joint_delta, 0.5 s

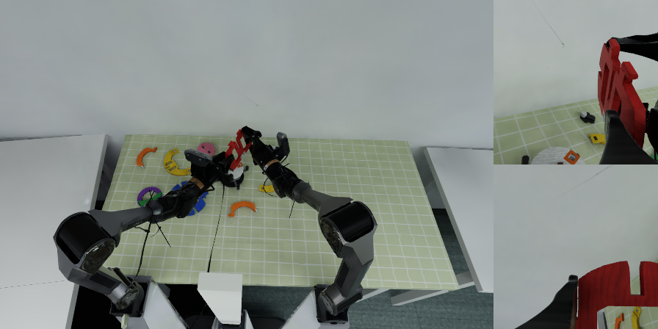R joints 30 104 -58 -2 -34 78, 462 -39 213, 86 49 -16, -3 -26 -97, 87. L joints -38 90 -42 -8 -38 -8, 375 31 226, 83 -54 -14, -50 -83 25, 25. Camera -128 -32 944, 55 0 -83, 3 -100 2

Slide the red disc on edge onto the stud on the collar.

R500500500500500500460 L501509492502500499496
